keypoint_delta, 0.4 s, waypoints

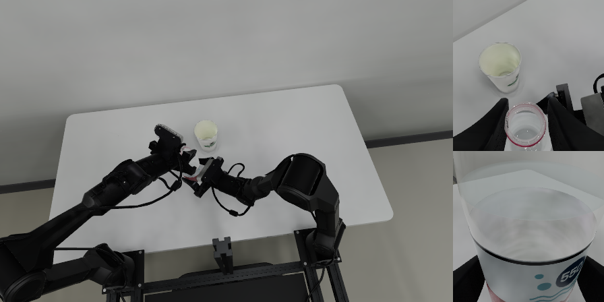R -132 828 361, -83 31 47, 49 1 87, 72. L -128 690 363, 43 64 64, 83 0 -56, 29. Camera 940, -2 89 46, 100 2 0

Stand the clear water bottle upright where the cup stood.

R506497497487506475513505523 L499500499491499507509499495
